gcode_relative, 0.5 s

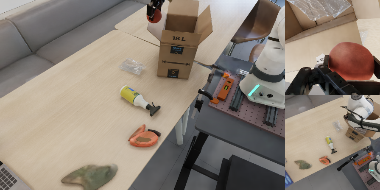R 578 -11 393, 12 -20 -97, 2 98 -20, 70. Camera 161 834 848, 33 -57 -75, -86 -51 1

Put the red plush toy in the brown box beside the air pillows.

G91 G1 X-4.4 Y-58.5 Z-5.8 A-1.0 B-0.2 C-4.6 S30.8
